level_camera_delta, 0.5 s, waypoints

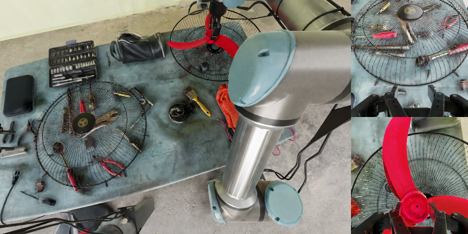R 172 595 645, 0 100 0, -4 0 100, 58. L -654 637 133, 41 90 12, 29 0 -96, 63. Camera 757, 0 94 34, 100 0 0

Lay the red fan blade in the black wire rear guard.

R554519547500512500460 L500500500500500500499
